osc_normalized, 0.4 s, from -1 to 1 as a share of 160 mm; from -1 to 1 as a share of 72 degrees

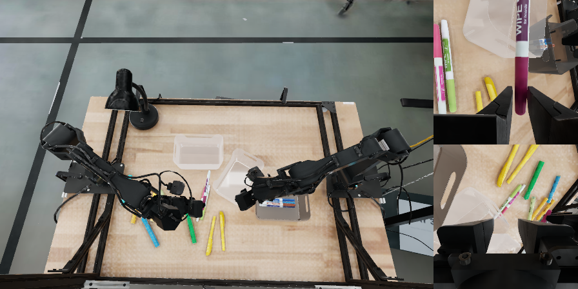R -98 -58 143, 0 63 -78, -50 67 54, 33. L -123 78 137, 22 -76 -62, -25 -66 71, 11. Camera -321 27 1023, 43 0 -90, 2 -100 1

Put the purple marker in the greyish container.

[-0.030, 0.338, 0.091, 0.210, 0.235, -0.215, 0.15, -0.121, -0.165, 0.079, -0.131, 0.115, 0.089, 1.00]
